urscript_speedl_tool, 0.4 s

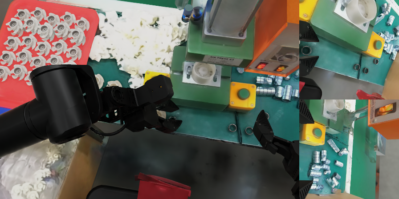R 307 632 174, 2 56 83, 100 2 -3, 108. L 65 731 186, 59 79 13, 21 0 -98, 30. Camera 770, 0 95 30, 100 0 0

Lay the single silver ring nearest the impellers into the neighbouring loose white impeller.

speedl(in_tool([0.000, 0.000, 0.000, 0.00, 0.00, 0.00]), a=5) # right
rq_move(0) # right
speedl(in_tool([-0.016, 0.001, 0.022, 0.00, 0.00, 0.00]), a=5) # left
rq_move(186) # left
